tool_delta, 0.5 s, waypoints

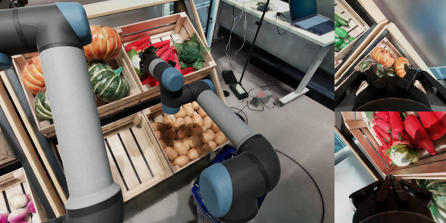R -114 493 818, -48 16 86, -43 81 -40, 1. L -421 258 564, -31 67 68, 36 -57 73, 85. Camera 1459, 0 73 69, 100 0 0

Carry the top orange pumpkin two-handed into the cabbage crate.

R475509513504496508499 L501500500500500500500
